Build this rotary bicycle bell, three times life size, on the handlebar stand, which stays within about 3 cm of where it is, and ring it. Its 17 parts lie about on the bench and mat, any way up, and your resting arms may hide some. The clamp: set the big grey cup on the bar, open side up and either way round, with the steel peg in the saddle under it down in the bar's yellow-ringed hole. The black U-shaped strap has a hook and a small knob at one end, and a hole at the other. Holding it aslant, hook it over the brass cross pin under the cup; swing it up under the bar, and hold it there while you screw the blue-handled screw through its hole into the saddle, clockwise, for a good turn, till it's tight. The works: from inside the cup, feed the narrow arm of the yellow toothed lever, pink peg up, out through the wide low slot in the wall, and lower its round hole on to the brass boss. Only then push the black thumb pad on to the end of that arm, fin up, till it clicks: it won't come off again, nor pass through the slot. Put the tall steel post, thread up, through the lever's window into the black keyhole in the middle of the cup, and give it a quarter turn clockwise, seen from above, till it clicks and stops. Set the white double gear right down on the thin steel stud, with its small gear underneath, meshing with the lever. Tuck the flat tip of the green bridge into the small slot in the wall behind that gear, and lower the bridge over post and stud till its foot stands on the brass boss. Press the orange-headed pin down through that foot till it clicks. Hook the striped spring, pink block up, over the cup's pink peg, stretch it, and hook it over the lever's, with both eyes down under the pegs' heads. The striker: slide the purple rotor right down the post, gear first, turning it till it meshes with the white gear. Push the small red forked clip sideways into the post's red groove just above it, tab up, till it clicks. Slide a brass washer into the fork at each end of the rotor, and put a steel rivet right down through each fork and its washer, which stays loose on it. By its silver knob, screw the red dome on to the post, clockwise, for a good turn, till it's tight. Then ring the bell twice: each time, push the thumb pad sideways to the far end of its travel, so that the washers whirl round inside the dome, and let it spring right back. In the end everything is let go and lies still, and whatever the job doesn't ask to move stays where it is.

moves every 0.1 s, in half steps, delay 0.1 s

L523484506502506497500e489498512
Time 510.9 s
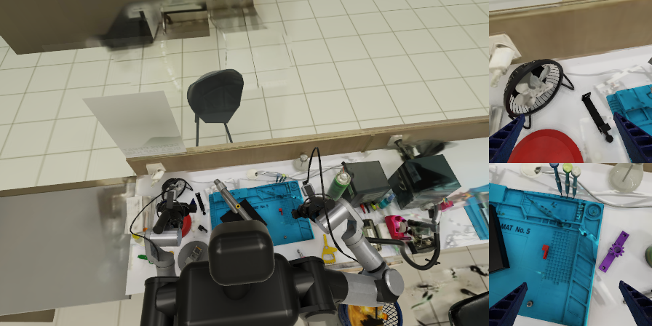C560 R558790362479583552593501537104e605750278 L421791372502558581600502496104e420785267

L576450516503522492500e461488543
L628418515500538490500e430472581
L638414497496544495500e421456598
L610434478493538503500e430450588
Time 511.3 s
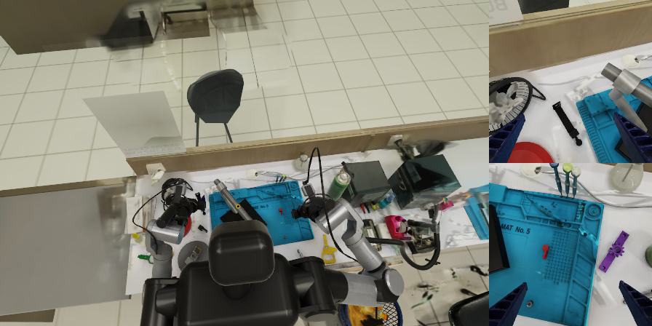C560 R558790362479583552593501537104e605750278 L445778372525560576596495472104e411781277

L565464476494524505500e453460558
L524484490499510504500e480482525
L505496496
hold
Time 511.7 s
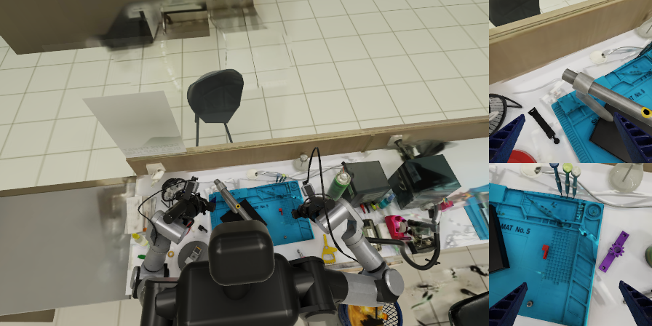C560 R558790362479583552593501537104e605750278 L450774370529561574594497465104e405776284

hold
hold
L509506494496504502500e495496504
L529518479491512506500e480484511
L550538455483522510500e463470518
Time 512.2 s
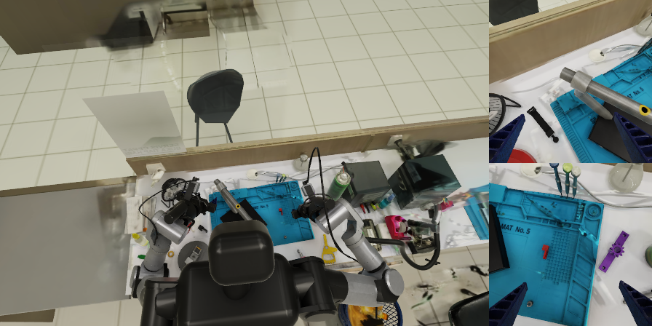C560 R558790362479583552593501537104e605750278 L453776368531564571593497462104e402774286

L555566426472530517500e449456521
L539588401463532523500e441444525
L505604380454528529500e435432524
L463612363446520536500e436424519
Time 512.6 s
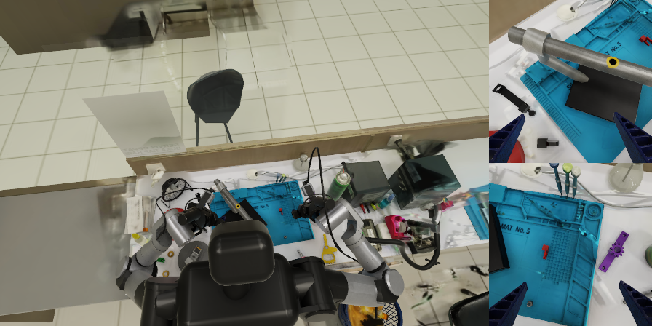C560 R558790362479583552593501537104e605750278 L461793348532584544583497444104e392764290

L425602362446510540500e441422515
L403582366448500540500e449424507
L399558382456494536500e458432501
L412536409466492528500e468446497
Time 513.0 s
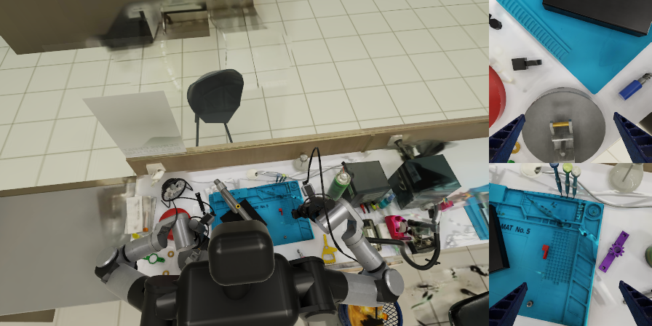C560 R558790362479583552593501537104e605750278 L441811318505600506583499444104e381749292

L445518446480494518500e482468498
L477506480493498507500e494488501
L495502497
hold
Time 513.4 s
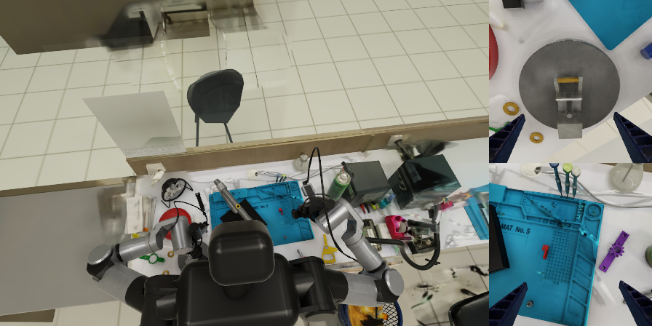C560 R558790362479583552593501537104e605750278 L436813313500600500584500445104e378744291

hold
hold
L501506498500498500460
L499514497500498500460
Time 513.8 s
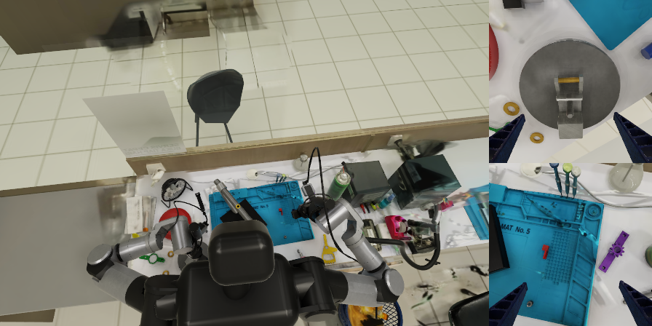C560 R558790362479583552593501537104e605750278 L436814313500600501584501446081e378744291

L501518496501500498460e494484501
L501520496501500498478e492478504
L496516499500500500491
L498516499
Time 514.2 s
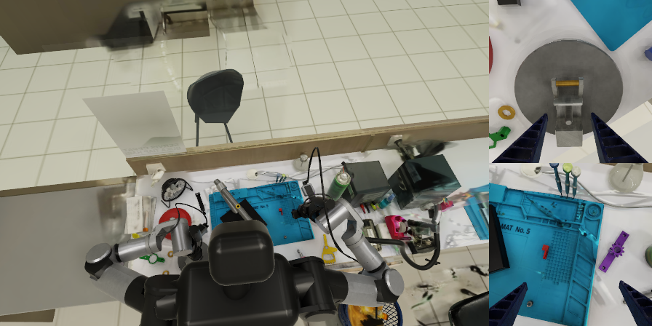C560 R558790362479583552593501537104e605750278 L436817313501600501584500446050e377743291

L497518501
L499518497
L502518497e499496502
L501518498e499494504
